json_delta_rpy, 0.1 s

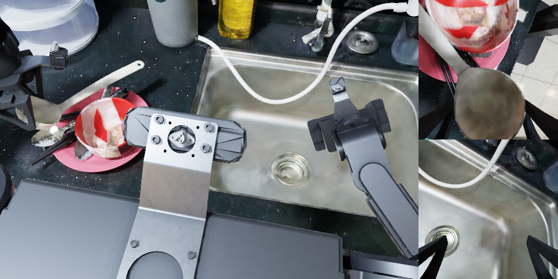R 453 -239 33, 79 -2 -61, 28 -88 39, 99. L 274 341 141, -16 -20 -97, -92 -33 22, 76. Camera -49 -48 660, 53 11 -84, 20 -98 0

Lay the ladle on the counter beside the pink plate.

{"right": {"grip": 1.00}, "left": {"rotation": {"roll": 0.0, "pitch": 0.2, "yaw": 0.0}, "grip": 0.69}}
